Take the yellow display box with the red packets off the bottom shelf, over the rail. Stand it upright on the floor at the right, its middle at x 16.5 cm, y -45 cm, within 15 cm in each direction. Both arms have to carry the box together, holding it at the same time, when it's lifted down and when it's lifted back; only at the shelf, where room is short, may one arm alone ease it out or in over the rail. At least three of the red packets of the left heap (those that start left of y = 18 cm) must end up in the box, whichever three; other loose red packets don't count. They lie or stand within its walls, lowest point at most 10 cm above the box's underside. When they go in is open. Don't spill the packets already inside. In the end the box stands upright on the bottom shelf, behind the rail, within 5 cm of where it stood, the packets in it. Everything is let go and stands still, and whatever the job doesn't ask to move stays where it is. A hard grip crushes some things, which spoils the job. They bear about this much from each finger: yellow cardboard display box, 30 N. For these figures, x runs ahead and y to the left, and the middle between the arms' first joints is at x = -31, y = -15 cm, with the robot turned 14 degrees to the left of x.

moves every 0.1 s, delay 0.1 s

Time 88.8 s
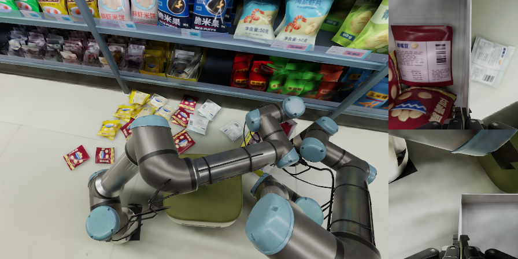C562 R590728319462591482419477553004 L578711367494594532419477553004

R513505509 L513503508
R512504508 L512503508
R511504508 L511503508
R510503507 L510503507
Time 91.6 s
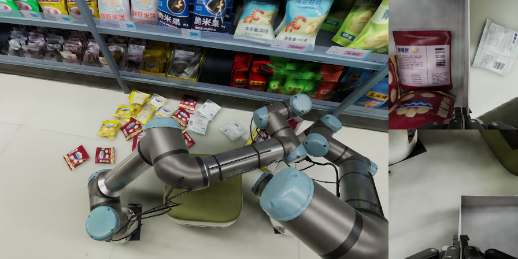C562 R598733324462591482419477553004 L586714372494594532419477553004

hold
hold
hold
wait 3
R500499500500500500514 L500500500500500500514
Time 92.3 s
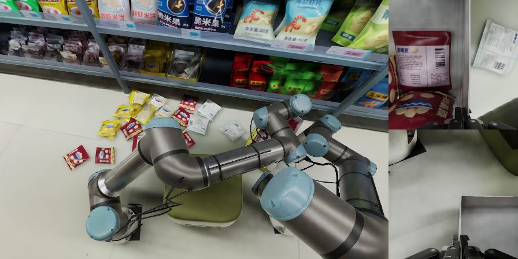C562 R597734324462591482419477553004 L586715372494594532419477553004

R500499500500500500509 L500500500500500500509
R500499500500500500509 L500500500500500500509
R500499500500500500509 L500500500500500500509
hold
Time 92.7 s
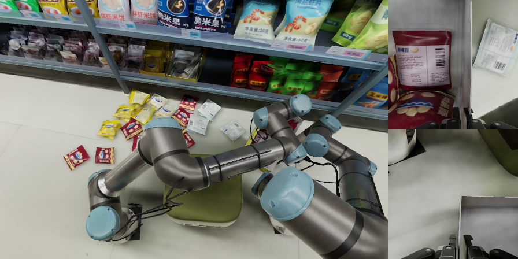C562 R597734324462591482419477553013 L586715372494594532419477553012

hold
hold
hold
hold
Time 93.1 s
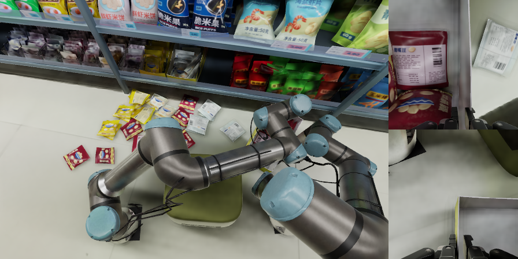C562 R597733324462591482419477553012 L586715372494594532419477553012

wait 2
R499500501498500497500 L497505502499500497500
R498499501497500495500 L494509503497500495500
R496499502495500493500 L492513504495500492500
R495499503494500491500 L491514505494500490500
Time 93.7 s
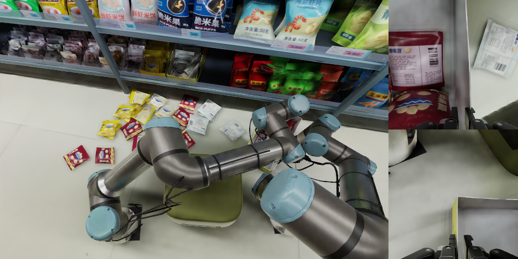C562 R597733324464591481418479554012 L585717372495595531418478554012

R495499503495500492500 L492513505494500491500
R495499503494500490500 L491514505494500490500
R495499504494500490500 L491514506494500489500
R494500504493500489500 L490515507493500488500
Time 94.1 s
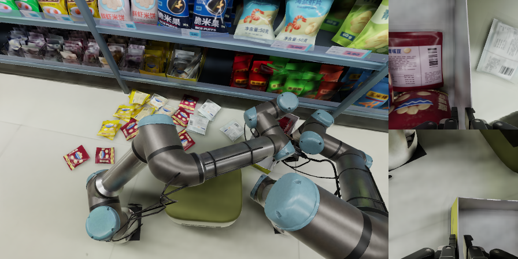C562 R596733325470592476417488555013 L583720374503596527417487554012

R494500504493500489500 L489517507493500489500
R501500504496496491500 L489516504495497492500
R509500503499493493500 L489515502498494495500
R516501502502490495500 L489515499500491497500
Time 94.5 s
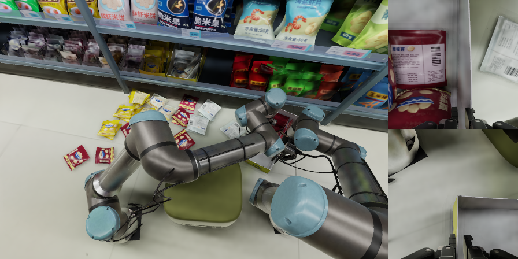C562 R595733326479593471416498554013 L582721375512597522416498554012

R520501502503489496500 L492513498501489498500
R519501501504489497500 L495505499502489498500
R518501501504489498500 L496501497502489498500
R517501501504489498500 L496500496502489499500
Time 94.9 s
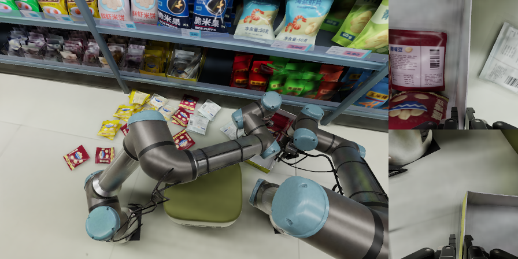C562 R599733327485595472412500547013 L580725374512597523412500547013

R516501501504489498500 L497499496502489499500
R515501501503490498500 L497499496503490499500
R514501502503491498500 L497499496503491499500
R513501501503492499500 L497499497502491499500
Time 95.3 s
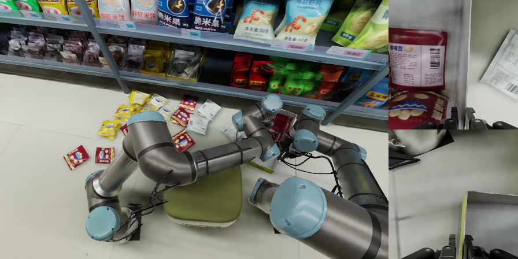C562 R603733327488596474408500539013 L579725373511596525408500539013

R511501501502493499500 L497499497502493499500
R510501501502493499500 L498498497502493499500
R509501501502494499500 L498498498502494500500
R509501501502494499500 L498498498502494500500
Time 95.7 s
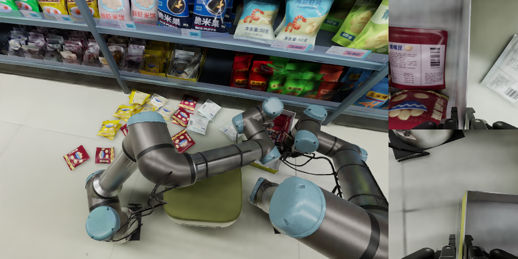C562 R606733328491597475406500533013 L579725372510596528406500533013

R508501501502495499500 L498498498501495500500
R508501501501495499500 L498498498501495500500
R507501501501496499500 L498498498501496500500
R506501500501496500500 L499498498501496500500
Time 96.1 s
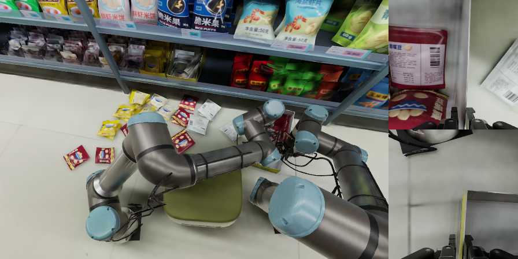C562 R608733328493597477404500529013 L579725371509595529404500529013

R506502500501496500500 L499498499501496500500
R505502500501496500500 L499498499501496500500
R505502500501497500500 L499498499501497500500
R505501500501497499500 L499498499501497500500
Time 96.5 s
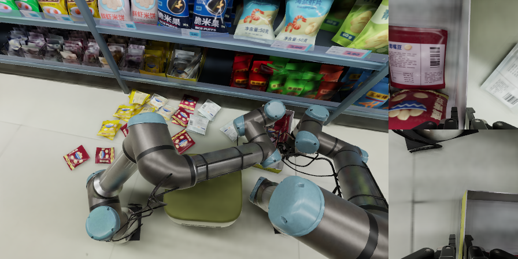C562 R609733329494597478403499526013 L578725371508595530403500526013

R504501500501497499500 L499498499501497500500
R504501500501497499500 L499498499501497500500
R504501500501497500500 L498498499501497500500
R504501500 L498498499501497500500
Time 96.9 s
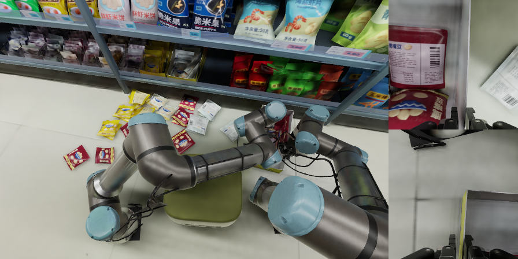C562 R610733329495598479403500523013 L578725371507595531403500524013

R505501500501497500500 L499498499501497499500
R504501500 L499498499501497499500
R504501500 L499498499
R503501499
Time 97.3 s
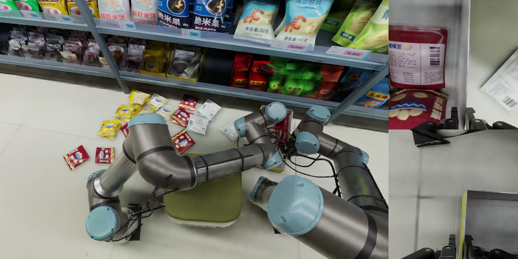C562 R611733329495598479402499521013 L578725370507595531402500521013

R502501499
R501501499
hold
hold
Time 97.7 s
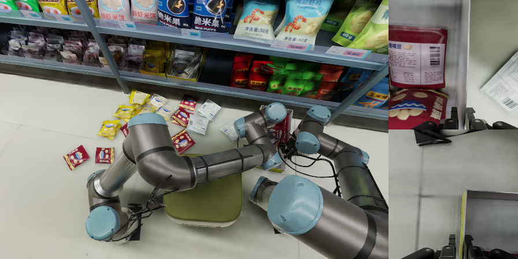C562 R612733330495598480402499520013 L578725370507595532402500520013

hold
L499498501
L499498501
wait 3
L499498501
L499498501
R502501498 L499498501
R504501498 L498498501
R502500498500499500505 L500497500500500500508
R500499499500499499505 L502496500500500500508
R499494500500499499505 L501491498500500500508
R499489501499500500505 L501485496500500500508
R498484502 L501480494500500500505
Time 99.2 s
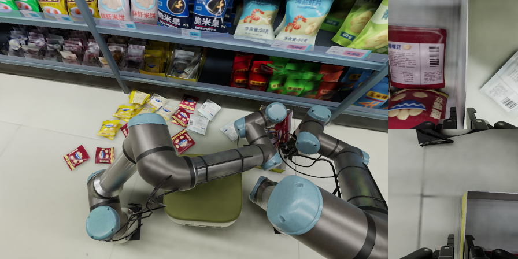C562 R612732329496598480402500520017 L578725370506595532402500520018

R499480504 L501476493
R500479504 L501474492
R500478505 L500473492
R500482504 L500476493
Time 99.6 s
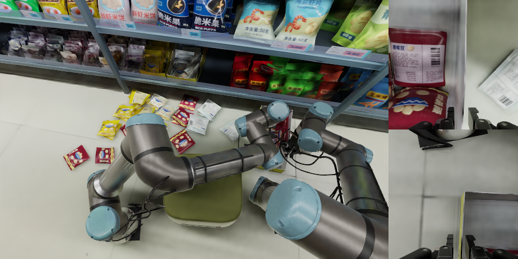C562 R612728330495598479402500520018 L578721368506595531402500520021

R500481504 L500477493501500499540
R500480504 L500478493501500499540
R500478504 L501478493500500499540
R500477505 L500478493500500500540
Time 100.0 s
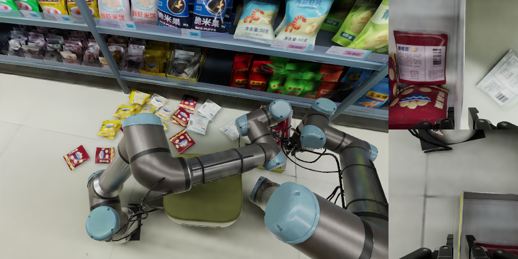C562 R612723331495598479402500520018 L578716367506595532402500520024

R500481504 L500482494500500500540
R500487503 L501485496500500500540
R500492502 L501490497500500499529
R500496501 L501493498500500499527
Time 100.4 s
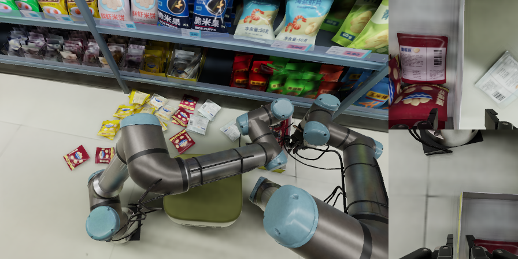C562 R612718332495598479402500520018 L577712365506595532402499520062

L501494499500500499525
L501496499500500499514
L501497499
L501498499
